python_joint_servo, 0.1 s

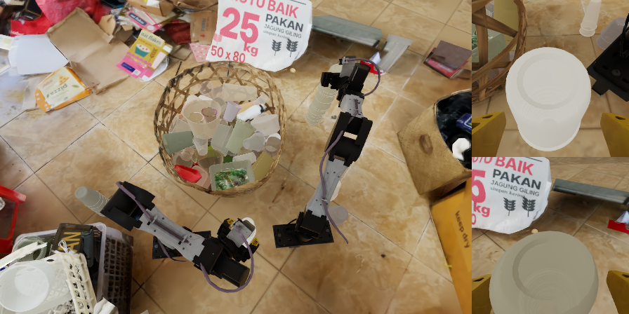R joints -27 135 109 2 -20 -9, 619 -466 353, 92 -7 -39, -8 -100 0, 93. L joints -124 65 25 -36 -52 -70, 11 -3 273, 58 -56 -59, -71 -70 -2, 81. Camera -168 29 1166, 47 -3 -88, -8 -100 -1
right.servo_j([-0.470, 2.363, 1.904, 0.028, -0.351, -0.162])
right.gripper.move(0.093)
left.servo_j([-2.156, 1.140, 0.441, -0.620, -0.902, -1.226])
left.gripper.move(0.081)

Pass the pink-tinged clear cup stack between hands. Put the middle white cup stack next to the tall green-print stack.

right.servo_j([-0.467, 2.367, 1.907, 0.024, -0.352, -0.159])
right.gripper.move(0.094)
left.servo_j([-2.156, 1.140, 0.441, -0.622, -0.902, -1.229])
left.gripper.move(0.082)
